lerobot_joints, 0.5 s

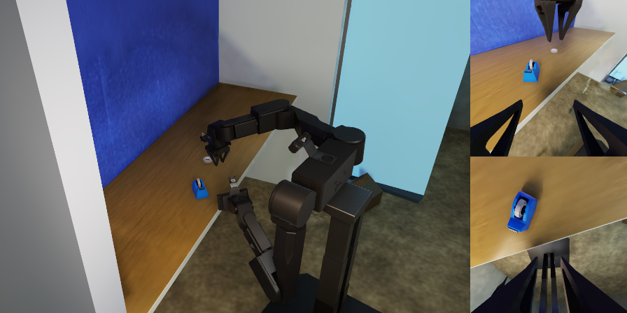R joints -86 17 91 -77 -95 -68 84, 636 -84 151, -4 0 -100, -14 -99 0, 36. L joints 0 -3 -18 121 10 -12 -52, 497 30 102, 78 -50 -37, -55 -84 -1, 84. Torso joints 102. Base. Camera -331 1110 1230, 49 -66 -56, -81 -59 0
{"right_j1.pos": -86.0, "right_j2.pos": 16.5, "right_j3.pos": 91.3, "right_j4.pos": -76.9, "right_j5.pos": -94.7, "right_j6.pos": -68.3, "right_j7.pos": 83.7, "right_grip.pos": 36, "left_j1.pos": -0.1, "left_j2.pos": -2.9, "left_j3.pos": -18.0, "left_j4.pos": 121.1, "left_j5.pos": 9.6, "left_j6.pos": -11.9, "left_j7.pos": -52.5, "left_grip.pos": 84, "t1.pos": 102.2, "forward.pos": 0.0, "left.pos": 0.0, "turn_left.pos": 0.0}

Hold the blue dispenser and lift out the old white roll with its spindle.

{"right_j1.pos": -86.0, "right_j2.pos": 16.5, "right_j3.pos": 91.2, "right_j4.pos": -76.9, "right_j5.pos": -94.7, "right_j6.pos": -68.3, "right_j7.pos": 83.7, "right_grip.pos": 36, "left_j1.pos": -0.1, "left_j2.pos": -2.9, "left_j3.pos": -18.0, "left_j4.pos": 121.1, "left_j5.pos": 9.6, "left_j6.pos": -11.9, "left_j7.pos": -52.5, "left_grip.pos": 85, "t1.pos": 102.2, "forward.pos": 11.9, "left.pos": 21.7, "turn_left.pos": -1.0}
